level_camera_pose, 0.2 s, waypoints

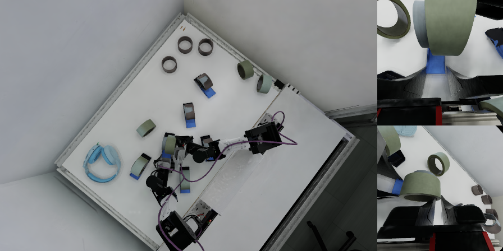R -55 1081 7, -90 29 31, 14 -49 86, 14. L -113 1161 -89, 11 40 91, 99 0 -12, 54. Camera 1184, 1 100 7, 100 -1 0
R486770252410529531514451586014 L472790228511540591599500488054

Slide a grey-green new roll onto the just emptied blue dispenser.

R485772252410530531513450586036 L472790228511541591599500488030
